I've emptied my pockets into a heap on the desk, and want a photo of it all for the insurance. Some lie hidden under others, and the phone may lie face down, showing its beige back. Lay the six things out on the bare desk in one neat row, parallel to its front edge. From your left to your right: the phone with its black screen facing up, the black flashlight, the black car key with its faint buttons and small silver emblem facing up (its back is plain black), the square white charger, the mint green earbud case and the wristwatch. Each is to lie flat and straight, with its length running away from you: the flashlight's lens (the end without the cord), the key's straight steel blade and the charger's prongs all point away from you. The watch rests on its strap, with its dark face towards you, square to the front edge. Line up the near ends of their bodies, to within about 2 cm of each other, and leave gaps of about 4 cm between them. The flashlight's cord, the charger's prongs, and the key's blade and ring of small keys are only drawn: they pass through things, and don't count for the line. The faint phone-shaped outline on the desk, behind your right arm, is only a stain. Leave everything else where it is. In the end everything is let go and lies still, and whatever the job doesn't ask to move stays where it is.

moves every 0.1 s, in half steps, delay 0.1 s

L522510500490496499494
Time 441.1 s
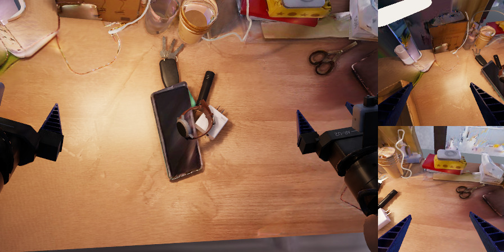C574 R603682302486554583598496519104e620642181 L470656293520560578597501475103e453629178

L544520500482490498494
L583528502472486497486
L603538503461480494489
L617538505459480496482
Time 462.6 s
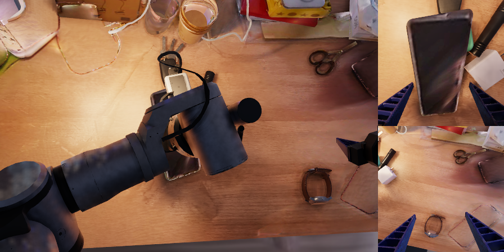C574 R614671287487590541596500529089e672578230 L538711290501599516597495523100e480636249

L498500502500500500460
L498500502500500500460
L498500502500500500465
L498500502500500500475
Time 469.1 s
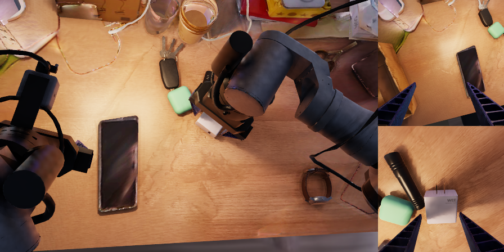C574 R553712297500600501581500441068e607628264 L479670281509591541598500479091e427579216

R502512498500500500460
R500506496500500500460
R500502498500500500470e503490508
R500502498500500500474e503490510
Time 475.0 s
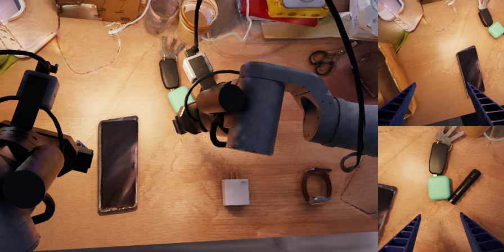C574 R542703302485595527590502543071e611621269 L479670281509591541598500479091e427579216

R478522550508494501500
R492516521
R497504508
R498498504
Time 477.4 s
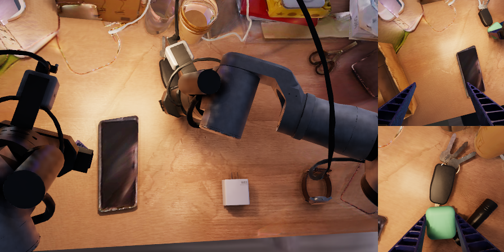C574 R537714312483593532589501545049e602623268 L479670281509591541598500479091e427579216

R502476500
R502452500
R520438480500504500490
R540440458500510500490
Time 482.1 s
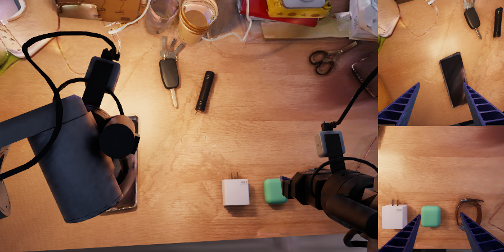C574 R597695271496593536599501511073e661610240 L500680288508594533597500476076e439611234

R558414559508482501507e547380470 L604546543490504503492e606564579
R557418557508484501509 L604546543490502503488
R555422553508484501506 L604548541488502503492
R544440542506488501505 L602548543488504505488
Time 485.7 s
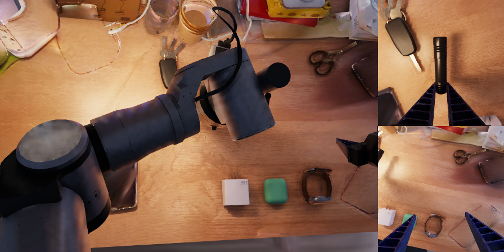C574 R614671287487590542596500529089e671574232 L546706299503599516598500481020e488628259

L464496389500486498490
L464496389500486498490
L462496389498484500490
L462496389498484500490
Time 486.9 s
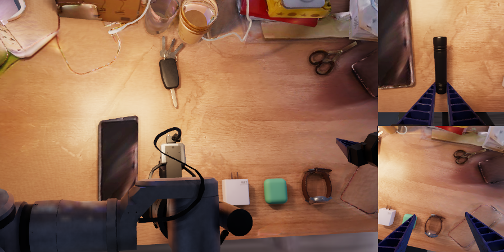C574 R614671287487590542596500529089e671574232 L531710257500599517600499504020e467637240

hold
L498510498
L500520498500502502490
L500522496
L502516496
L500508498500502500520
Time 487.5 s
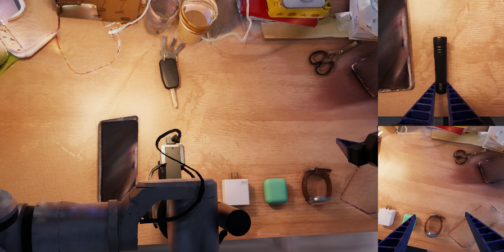C574 R614671287487590542596500529089e671574232 L531713257499599517600500503020e467637240

L500502498500502500520e497492512
L500500500500500500517e497492512
hold
hold
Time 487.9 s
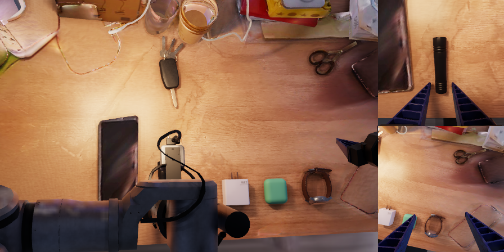C574 R614671287487590542596500529089e671574232 L531714257499599517600500503039e467636241

hold
L500476500
L500452502
L504446544508498499500
L505452580514494501500
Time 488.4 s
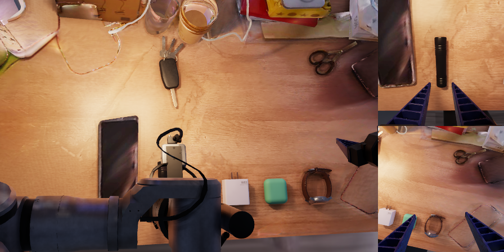C574 R614671287487590542596500529089e671574232 L531708258499599517600500503039e467635243

L504470610518492502508
L507488620518492504508e524476544
L506496626520490504508e526478542
L506494626520490502500
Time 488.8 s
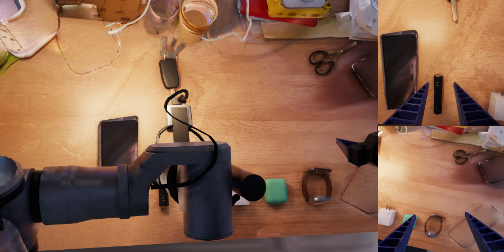C574 R614671287487590542596500529089e671574232 L532703279496596529600501508047e471631250

L504496626520490502506
L504494628520490502505
L503498620518490502506
L503502616518492502500
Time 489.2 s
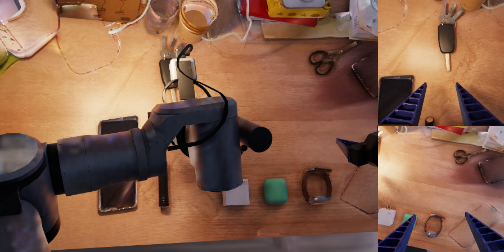C574 R614671287487590542596500529089e671574232 L533702304493591542599501515054e477628256

L500514582512494501500e533506505
L497522553508496501500e526512496
L496518520
L499506506
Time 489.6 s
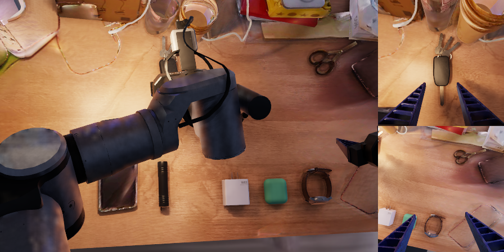C574 R614671287487590542596500529089e671574232 L534705319491587549598500518056e483629258

hold
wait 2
L500512504
L499524508
L495534509
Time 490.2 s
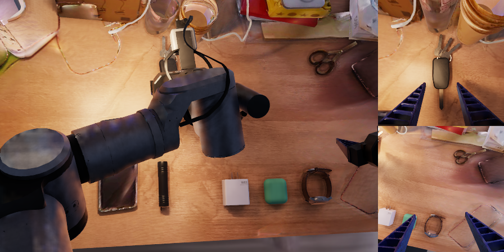C574 R614671287487590542596500529089e671574232 L534707320491587549598499518056e484629258

L495538509
L496530504
L496522502
L498510502500500500460
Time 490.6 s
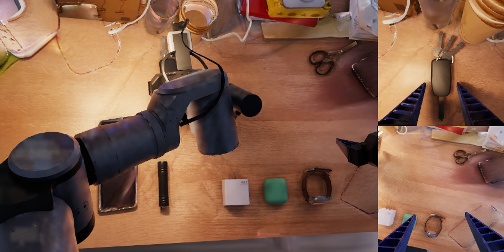C574 R614671287487590542596500529089e671574232 L533713322491587549598500518056e486630257

L498504500500500500460
L500500500500500500466
L500500500500500500476
L498500500500500500476
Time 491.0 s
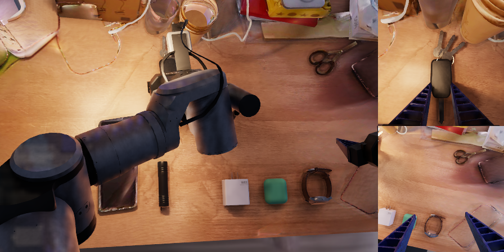C574 R614671287487590542596500529089e671574232 L533714322491587549598500518035e486630257

L498500500500500500476
L500502500
hold
L500476498500498496490
L500452496499496494490
L509432493497482468490
L521424486495470442490
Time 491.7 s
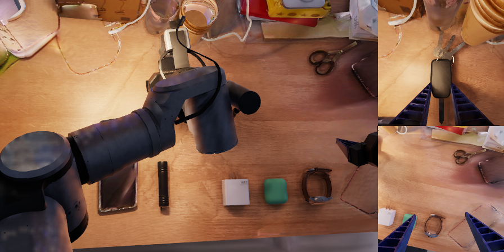C574 R614671287487590542596500529089e671574232 L533708321494588548597494522035e482630256

L515428485489462429490
L522434478483460423490
L516436480475458426490e446522441
L516436480469458427490e462524441
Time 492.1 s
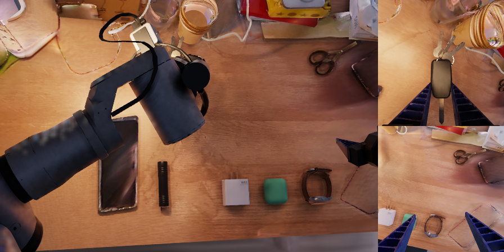C574 R614671287487590542596500529089e671574232 L537694317527587540574455550035e467630249

R476494506497488512500 L514438483461458429490
R453490512494476523500 L512440483456460432490
R430480528495462537492 L511440485450464436490
R407476535496450547492 L508442483444466439490
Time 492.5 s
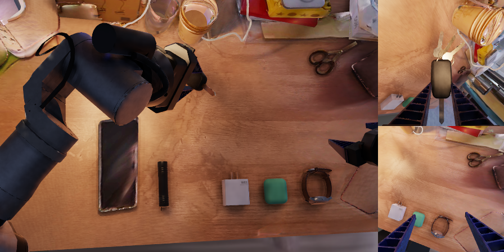C574 R607670287472589535590512542087e671574232 L541681312560575527529448580035e461634240

R409476536498452548489 L510442483439470443490
R423478533502462542493e496552524 L505468489463484467490
R415474540502460548500e489580533 L505466491463486467490
R438482530501472536500 L507474489472490476490
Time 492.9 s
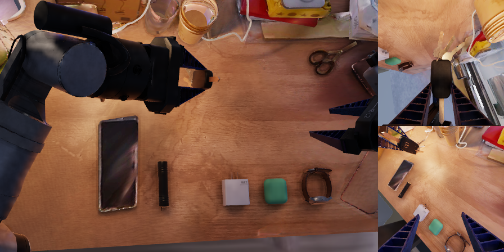C574 R591666291440577520567535566076e670581236 L542672309579559515500475597035e462635238

R427480531502468544493e475598534 L505468489457490472490
R404476531505456556493 L512450481436488460490
R399476535506458562491 L512444483428490458490
R407476537507462560494 L512448483430496462490e532504521
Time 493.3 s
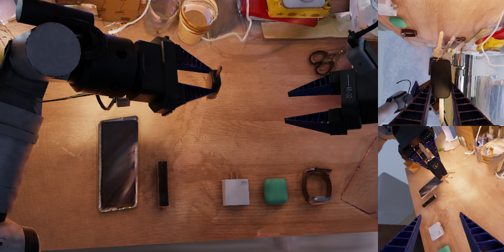C574 R573662296413550499528551581068e662602244 L544664305591541503490515598035e464636239

R431482532506474548494e396600552 L509458489447498471490e528504520
R450488527503484534500e392594528 L507468493462500479490
R480494518502496518500 L502484496481500492490
R495494511501502506500 L502494500494500497490
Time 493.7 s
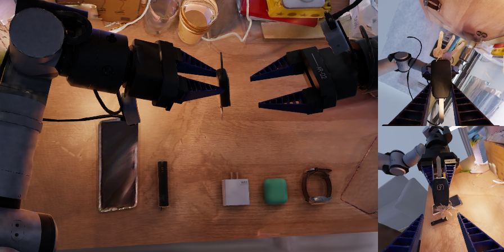C574 R559658300404523483497551586061e643622254 L546657303597524493495549587035e468636243

R504500504
hold
L502496500
L502496500
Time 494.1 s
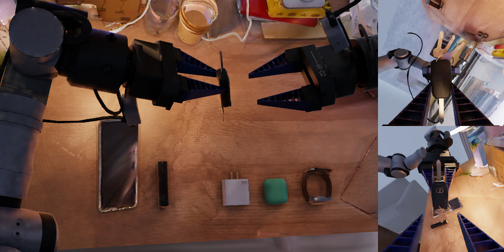C574 R559658301404521483496551586061e641624254 L546657303597523493495550586035e469636243

hold
hold
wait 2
R488502497500498502500
R474506496500496504500
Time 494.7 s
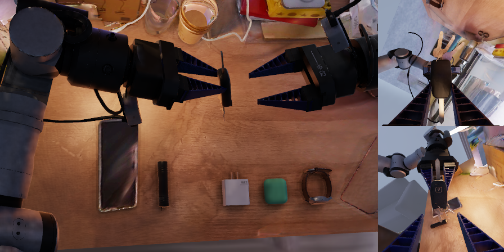C574 R559658301404521484497551586061e640624254 L546656303597522492495550586035e469636243

R461508494498496504500
R457506492498496504500
R459506494
R463508491e467526495
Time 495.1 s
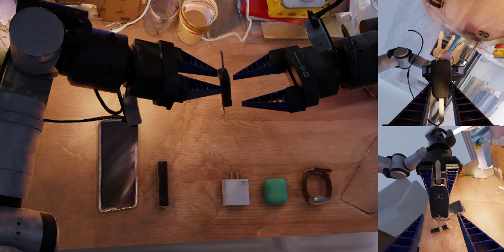C574 R552659300404519481493551586061e636627255 L546656303597522492495550586035e469636243

R473506492e469526491
R479498494
R492500499500500502460
R496500498500500502460
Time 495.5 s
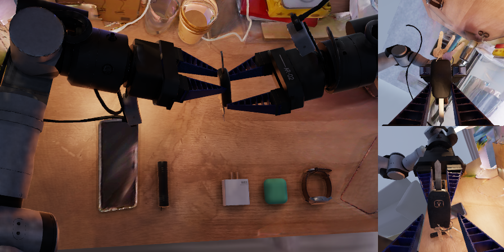C574 R547660299404519481493551586055e631630254 L546656303597522492495550586035e469636243

R500502498500500500462
R500500500500500500475e486512495
R498500500500500500475e486512495
R498500500500500502475
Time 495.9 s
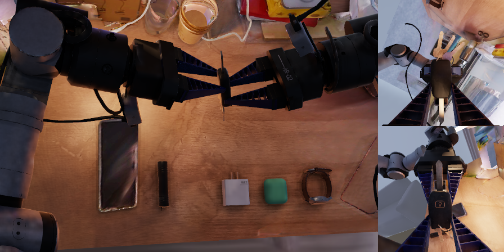C574 R546660299404520480493550586035e630631254 L546657303597522493495550586035e469636243

hold
hold
hold
L500500498500500500527
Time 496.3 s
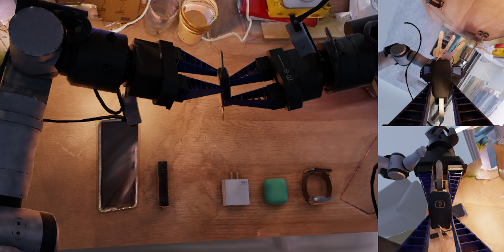C574 R546660299404519480492550586035e629631254 L546656303597522493495550586035e469636243

L500500498500500500527
L500500500500500500521
hold
hold
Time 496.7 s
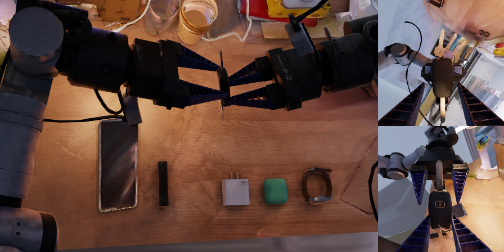C574 R546661299404519480492550586035e629632254 L546656303597522493495550587060e469636243

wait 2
L478496502
L454490504
R513510493493504487490 L426492503521500508500
R525520484486506475490 L413494498541502514500
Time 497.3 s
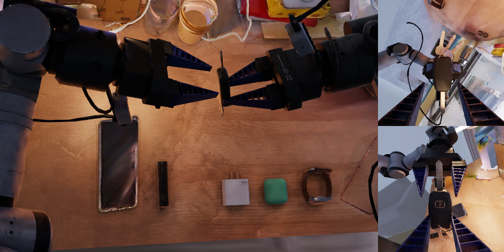C574 R546661299404520481494552585035e630632253 L540655303597523493495548588060e466635242

R516546458476512452490e539504468 L419504487560506525506
R500568436466518433490e535502471 L430514480573510531506
R491568424470524430490 L438516476580516535507
R491540451486516457490 L464508485546510522500
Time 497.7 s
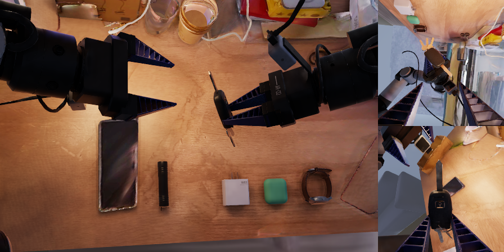C574 R549672290416552484527565571035e636632249 L524657300591542502496504600066e456633235

R491542449486516457490 L466506485544512524500
R497536468487516465490 L477506490534508517500
R489538451488518461490 L463508485542514524500
R497534468491520465490 L475506490532512519500
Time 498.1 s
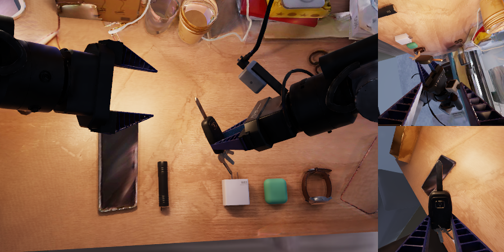C574 R549681282433574488556560557035e638631249 L517659297583554509506473596068e450631227

R489542445488522459490 L463506487541516526500
R497534468493522467490 L475506492532514519500
R489544443494528458490 L463508485539520529507
R497568440494548436490 L450514480554532543507
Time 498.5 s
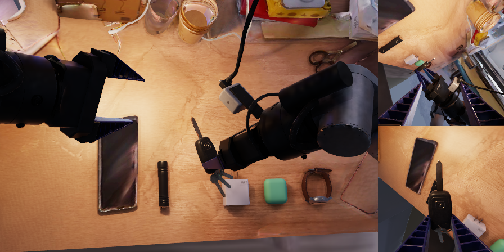C574 R548690274455589493581544539035e631633251 L511660295575564516523452585070e446629222

R486580415496550434490e384534511 L440514475559540553507
R489582427502548438490 L441514475557542553500
R498572454503528462490 L441514475551546556506
R498558478503508484490 L441516473545548558500
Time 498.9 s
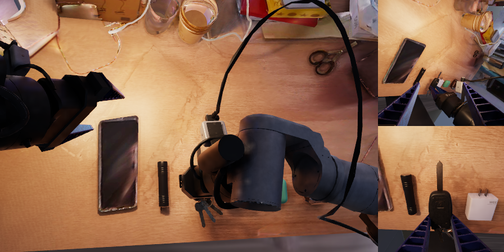C574 R546705260495600500600505506035e613638252 L499664290554580527564441549078e440623213

R506532497501504494490e498486520 L441514475542552560506
R499510494e503476532 L441516471536554561500
R503500508 L447514473528552560505
L451514472521550558500
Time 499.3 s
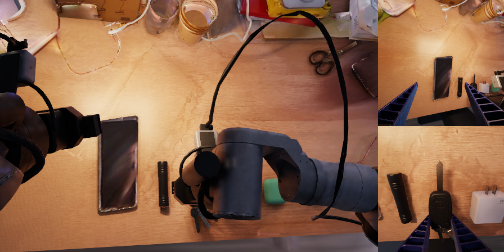C574 R546711259500600501600500503035e610637254 L486668285527589536595469505085e434616207

L464510479514538545500
Re502480524 L476508482509528531500
Re502480524 L489504491503514516500
R503500506 L500502496500504504500
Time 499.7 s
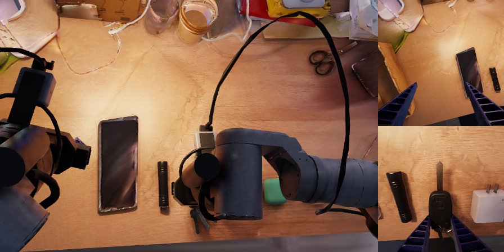C574 R546711259500600501600500503035e610635256 L478670281510591541598499480087e432610204

hold
hold
hold
hold
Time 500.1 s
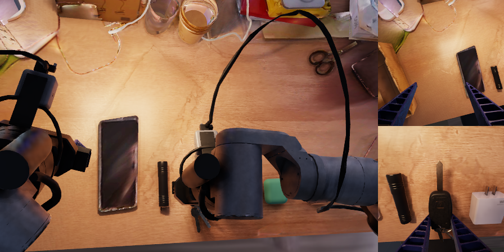C574 R546711259500600501600500503035e610634257 L478670281509591540598499479087e431610204

hold
hold
R500510500
R500520502
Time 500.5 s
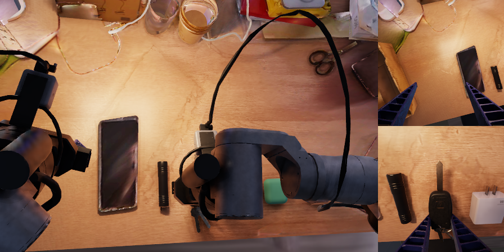C574 R546711259500600501600500503035e610634257 L478670281509591541598499479087e431610204

R500522502
R500518498
R500508498502500500520e501492508
R500502498502500500520e501488512
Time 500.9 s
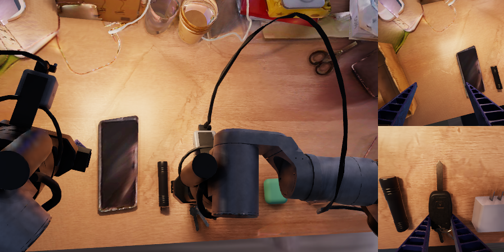C574 R547715259500600501600500503036e610634257 L478670281509591541598500479087e431610204

R500498500500498500516
hold
hold
hold
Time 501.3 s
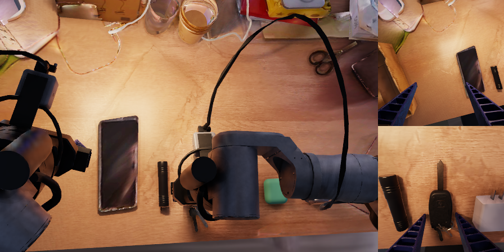C574 R546715259500600501600500503053e610633258 L478670281509591541598500479087e431610204

hold
R500478502
R502456502
R523438512506496501500
R544432520510494503500
R569436528512492505509
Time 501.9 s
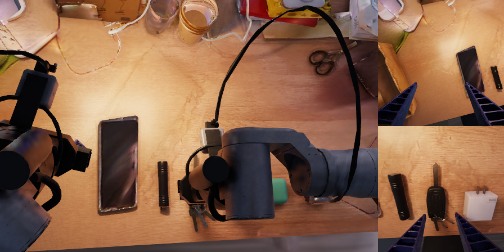C574 R550706261500600504600500505053e615630260 L478670281509591541598500479087e431610204

R581442533514490505509e596446517
R594448536516490505510e603438509
R590450536516488505506
R594452536516488505509
